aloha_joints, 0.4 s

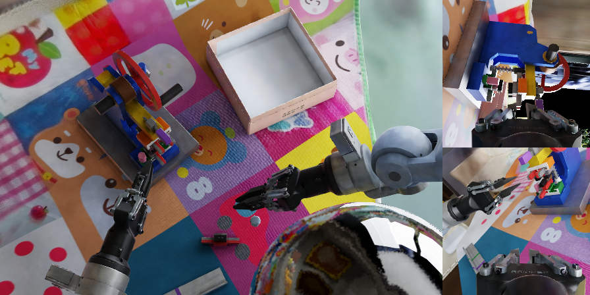R joints -5 16 -73 115 81 -3 -17, 321 -68 74, 25 83 -49, 68 -51 -52, 17. L joints 42 -29 42 -110 -141 -12 31, 429 58 124, 75 -66 -4, 8 4 100, 17. Camera 33 93 1113, 35 -15 -92, -40 -92 0
[0.737, -0.513, 0.729, -1.916, -2.459, -0.215, 0.537, 0.16, -0.080, 0.275, -1.265, 2.012, 1.417, -0.048, -0.299, 0.16]

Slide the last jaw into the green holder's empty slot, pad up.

[0.737, -0.513, 0.729, -1.916, -2.459, -0.215, 0.537, 0.16, -0.122, 0.217, -1.282, 2.144, 1.104, -0.081, -0.132, 0.16]
